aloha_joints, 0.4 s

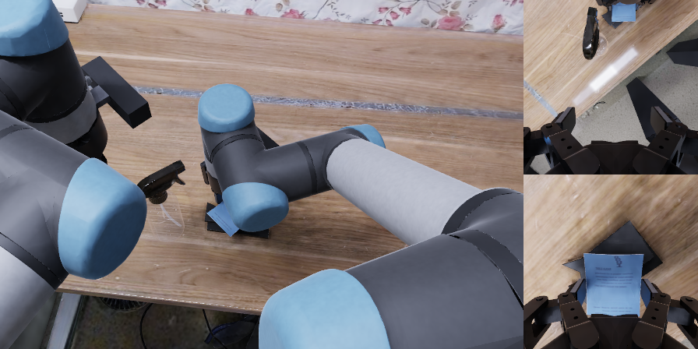R joints -156 -67 108 -132 -90 65, 462 104 51, 1 1 -100, -65 -76 -1, 62. L joints -204 -116 116 -90 -89 17, 334 252 302, 2 2 -100, -66 -75 -2, 85. Camera 13 8 877, 54 5 -84, 10 -99 0
[-3.559, -2.033, 2.024, -1.571, -1.551, 0.299, 1.00, -2.719, -1.165, 1.881, -2.299, -1.571, 1.128, 0.73]

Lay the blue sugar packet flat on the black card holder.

[-3.559, -2.033, 2.024, -1.571, -1.551, 0.299, 1.00, -2.717, -1.155, 1.880, -2.298, -1.570, 1.128, 0.73]
